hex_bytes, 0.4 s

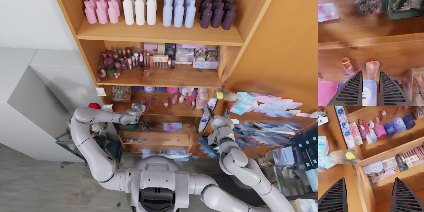R 307 779 474, 7 36 93, -93 -32 19, 119. L -116 1240 780, 14 67 73, -98 0 19, 43. Camera 1270, 2 85 52, 100 -2 0

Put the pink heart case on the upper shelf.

80080080080080080002786F85F3FE77A83E781A0F
